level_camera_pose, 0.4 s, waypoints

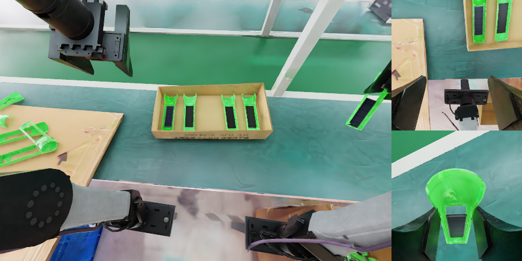R 529 374 322, 31 75 59, 87 3 -49, 42. L -194 237 283, 5 90 44, 99 0 -11, 87. Camera 549, -2 88 47, 100 2 0
R632594331531575559587503451042 L451559321505590544599500489087

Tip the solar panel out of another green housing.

R651590337541558570586501450000
